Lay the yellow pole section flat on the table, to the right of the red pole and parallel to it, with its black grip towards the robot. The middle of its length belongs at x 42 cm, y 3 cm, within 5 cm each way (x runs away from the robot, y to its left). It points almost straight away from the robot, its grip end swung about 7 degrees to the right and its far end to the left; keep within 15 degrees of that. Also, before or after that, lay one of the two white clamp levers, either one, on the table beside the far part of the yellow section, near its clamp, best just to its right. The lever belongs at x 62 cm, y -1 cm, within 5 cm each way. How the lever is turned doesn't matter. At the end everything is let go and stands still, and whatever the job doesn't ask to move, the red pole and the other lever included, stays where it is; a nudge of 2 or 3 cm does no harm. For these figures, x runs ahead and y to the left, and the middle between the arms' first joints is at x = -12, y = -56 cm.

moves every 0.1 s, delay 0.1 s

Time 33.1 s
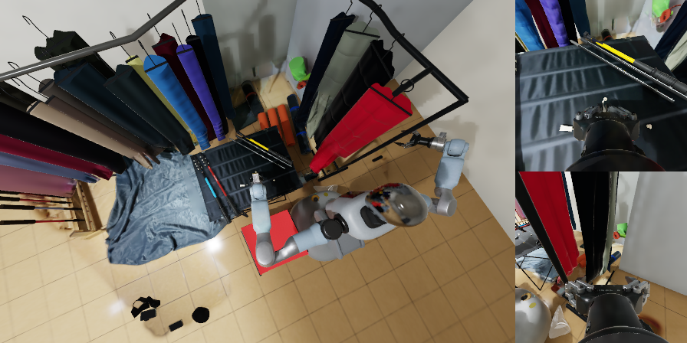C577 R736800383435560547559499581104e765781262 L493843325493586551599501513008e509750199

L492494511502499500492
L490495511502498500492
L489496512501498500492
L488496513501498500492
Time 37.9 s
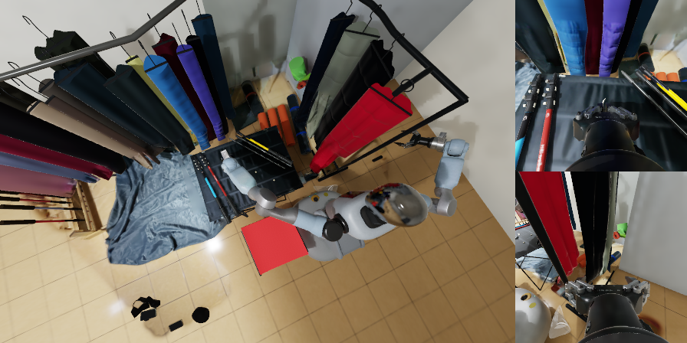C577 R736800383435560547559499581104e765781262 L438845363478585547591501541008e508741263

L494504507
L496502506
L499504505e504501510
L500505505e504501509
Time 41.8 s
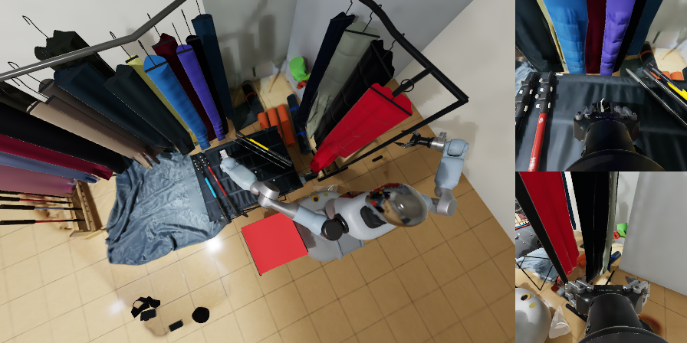C577 R736800383435560547559499581104e765781262 L435853365478585547591501540034e512749273

L532468498501495501500
L538482502501497499500
L529493504501499499500
L520499501500498499500
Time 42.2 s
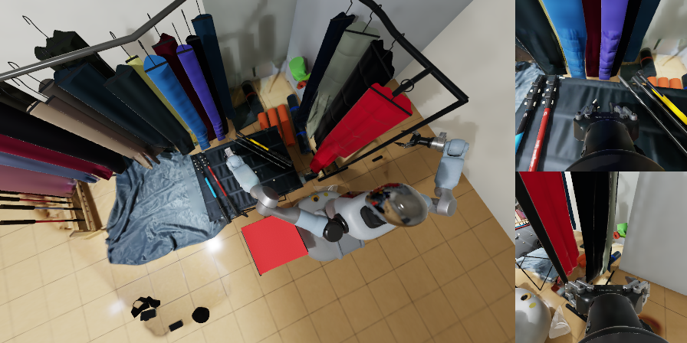C577 R736800383435560547559499581104e765781262 L444841365473584547589502546034e510732263

L516498500501497499500
L515496502501497500500e503488499
L515498501500497500500e503487500
L515497501500498501500
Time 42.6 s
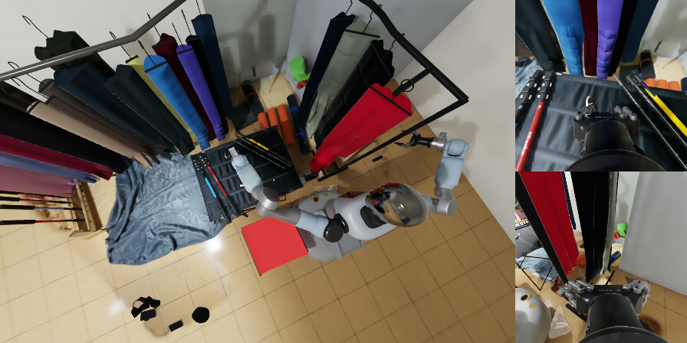C577 R736800383435560547559499581104e765781262 L450840366472584547586501551034e510729261

L511499500
L512500499500498500500
L512499500501497500500
L516499502501497500500
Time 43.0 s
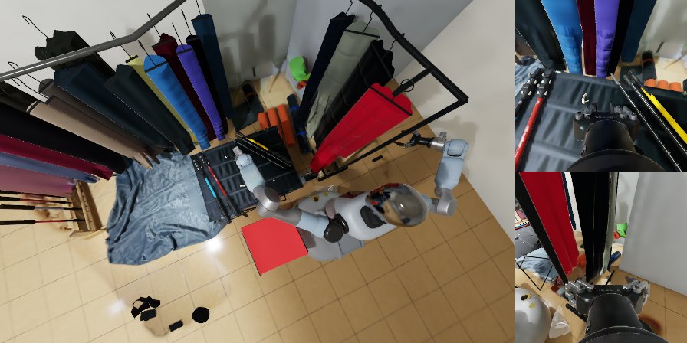C577 R736800383435560547559499581104e765781262 L455839366469583546585502553034e510726260

L515500501500497500500
L517500502501497500500
L516499503501497501500
L517500502500497500500
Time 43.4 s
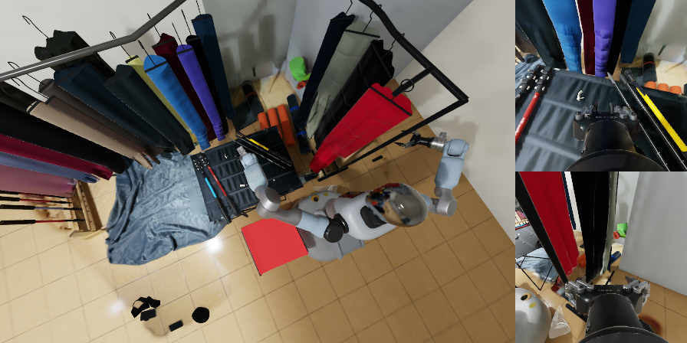C577 R736800383435560547559499581104e765781262 L460839367466582545581502558034e510725260

L513499502
L512498502501498501500
L513499502501497501500
L518501502501497500500
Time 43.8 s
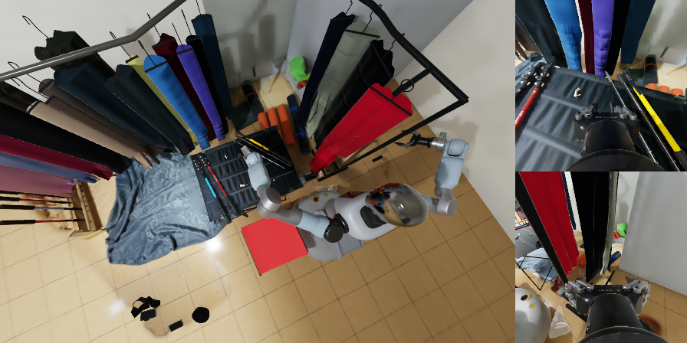C577 R736800383435560547559499581104e765781262 L465839367463582544579502562034e511724260

L516499503501497500500
L516500502500497500500
L516499503500497501500
L516499503501497501500e498505499
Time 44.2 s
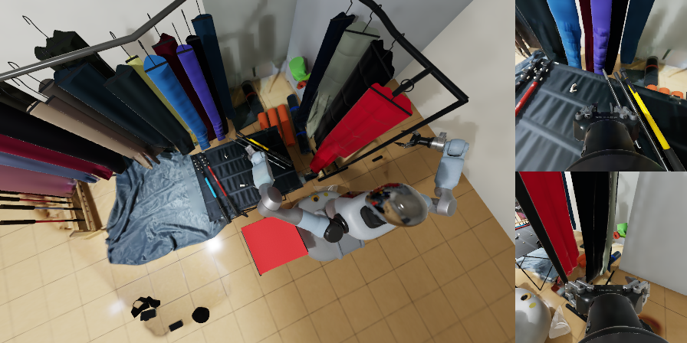C577 R736800383435560547559499581104e765781262 L470839368461581543576502565034e512723262

L512499502e496508496
L513502500500498499500
L513502500500496500500
L516502502501497500500
